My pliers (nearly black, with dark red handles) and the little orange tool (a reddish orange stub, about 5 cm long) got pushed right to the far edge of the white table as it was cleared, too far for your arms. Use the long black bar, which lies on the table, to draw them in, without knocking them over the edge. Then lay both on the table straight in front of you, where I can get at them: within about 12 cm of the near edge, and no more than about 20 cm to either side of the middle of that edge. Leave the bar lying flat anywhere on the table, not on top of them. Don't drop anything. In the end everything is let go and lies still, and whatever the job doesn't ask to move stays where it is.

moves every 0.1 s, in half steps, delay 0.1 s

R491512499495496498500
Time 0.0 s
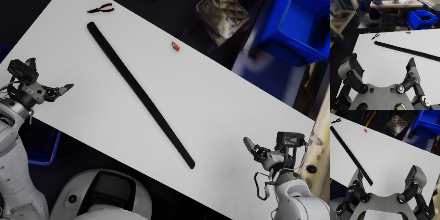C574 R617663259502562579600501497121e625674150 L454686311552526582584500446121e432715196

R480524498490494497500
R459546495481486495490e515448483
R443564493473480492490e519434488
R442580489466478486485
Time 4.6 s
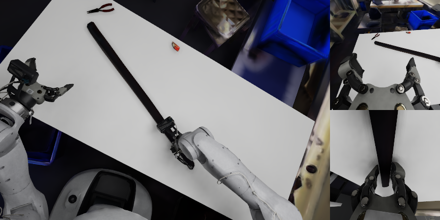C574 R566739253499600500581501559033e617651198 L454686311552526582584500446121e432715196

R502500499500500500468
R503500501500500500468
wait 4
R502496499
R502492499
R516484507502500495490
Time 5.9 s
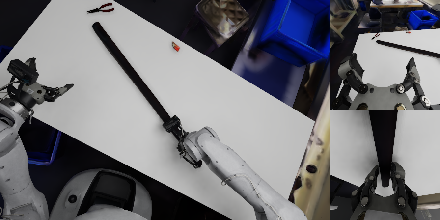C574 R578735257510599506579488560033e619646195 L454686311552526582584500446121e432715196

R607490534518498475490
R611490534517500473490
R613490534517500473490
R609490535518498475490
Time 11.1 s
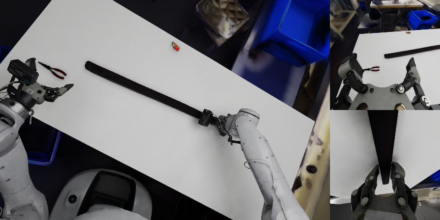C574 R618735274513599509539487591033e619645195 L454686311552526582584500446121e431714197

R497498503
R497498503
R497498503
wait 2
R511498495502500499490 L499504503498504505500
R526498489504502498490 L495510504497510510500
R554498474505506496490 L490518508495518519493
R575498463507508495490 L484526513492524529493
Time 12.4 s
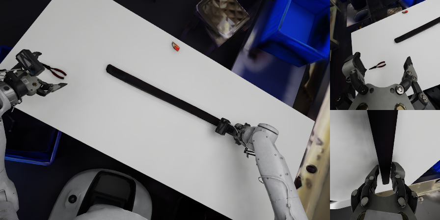C574 R639734265518597517543477587032e626646180 L450694315561548563564517425106e409705209

R609498445511512495490 L477540518489534541489
R608498443511512495490 L478536520490532539492e429406559
R608498443511512495490 L478534520490534539489e431392558
R608498443511512495490 L471540518489534541492
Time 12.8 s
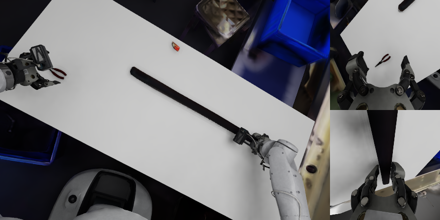C574 R663733254524594524547467582032e629647167 L446703318557572540532526409092e392684222

R611498444510512494490 L473538520491534541489
R611498444510512494490 L460542519490532545492
R604500449510512494490 L450546516489534548489e510284578
R561502469505510496490 L446534516490526539492e520310565
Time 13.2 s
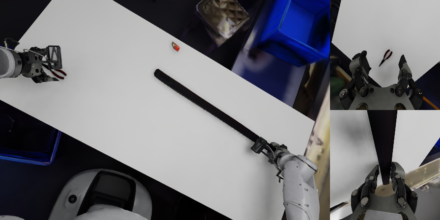C574 R682732246529591530551459576032e630648160 L448708320551582527510526404080e385662232

R558502472505510496490 L416540521488530550495e553284578
R569500483508514494490 L387546529487536564492e598260592
R583500481510520492490 L364550536487544574493e635266603
R564500493510518492490 L334544548490550586489e664278606
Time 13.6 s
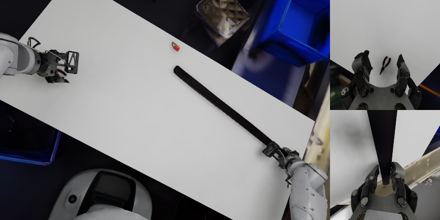C574 R696731241535588532555453569032e630649160 L458716319549586515492521402070e391649242

R554502500510516492490 L301532564494552597492e686300601
R538502502507512495490 L282516574500550600491e683334587
R524502501503508497490 L281500583504544595495e673374570
R510500503 L310480580508532577500e641412548
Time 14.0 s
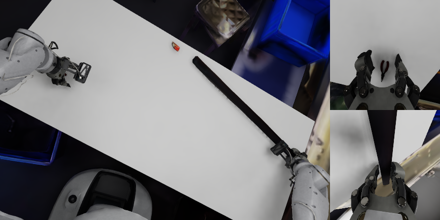C574 R706731241543584533560446559032e630651164 L449732320523597498462507408057e409634256

L370474562509520553500e600450528
L446484531505508524500
L492502501
hold
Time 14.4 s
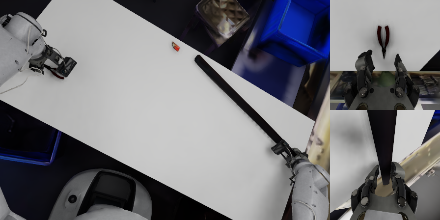C574 R707731241543584533560446559032e630651165 L433729328500600500453500412057e423626260

hold
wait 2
R494502507 L500508500
R487502516500502500490 L501516502
R471500536 L504526505
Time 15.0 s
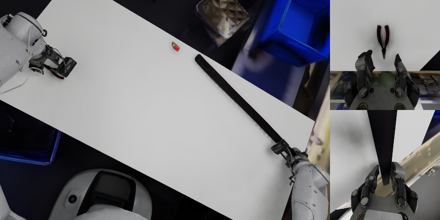C574 R706731242544584533560446559032e629651165 L433730328499600500453500412057e424626261

R460500549501502502490 L507532506e531518511
R447500565 L508532503e532516511
R439500573502502499490 L496530500
R432500577 L497524499
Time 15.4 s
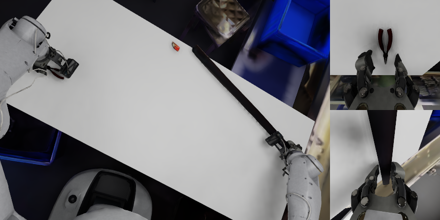C574 R699731251544584531562446557032e629651170 L434735329500600500453500412057e428630263

R428502577 L500518500
R430500576 L503508501500498500460
R428500577 L503502501499498498460e520496502
R434500570 L502500499499500498460e523494504
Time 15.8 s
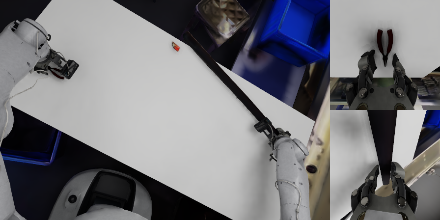C574 R686731266545584531562445556032e627651178 L434738329500600500454500411035e429632263

R438500564 L495500498501502502475
R456500546e487514531 L497502499501500502481
R471500534e489514522 L499502498500500500482
R486502514 L499502498500500500482
